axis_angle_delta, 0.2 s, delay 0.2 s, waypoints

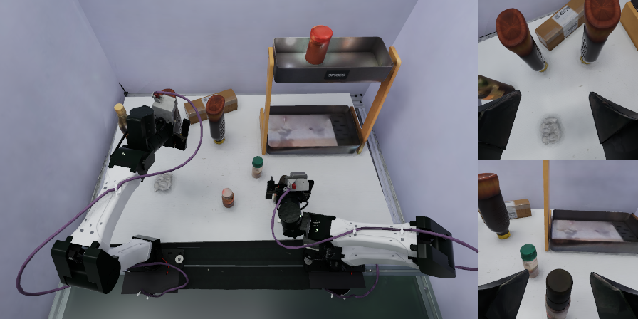R 222 -131 185, 100 0 -6, 1 -100 4, 81. L 363 234 264, 89 -21 -40, -29 -95 -13, 95. Camera -161 19 949, 51 0 -86, 0 -100 0

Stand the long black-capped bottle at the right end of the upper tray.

right position: 0.3 -0.4 -1.6; rotation: 0.48 -0.50 -0.72 4.6; gripper: 8.1
